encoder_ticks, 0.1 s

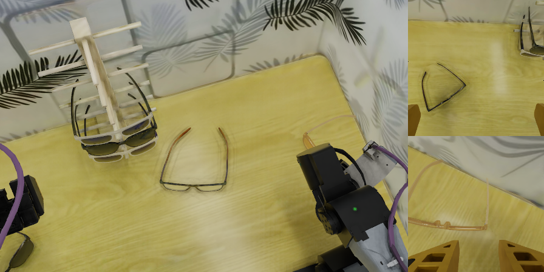R joints 5 45 34 -61 34 63, 158 -307 120, 30 -54 -79, -88 -47 -2, 29. L joints 13 76 97 -83 5 10, 268 280 315, 48 2 -88, 4 -100 -1, 93. Camera 43 26 1056, 29 -10 -95, -32 -95 0
2110,2562,2432,1354,2439,2761,29,2199,2911,3155,1100,2104,2164,93

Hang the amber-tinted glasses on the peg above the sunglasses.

2114,2556,2424,1329,2473,2797,28,2199,2911,3155,1100,2104,2164,93
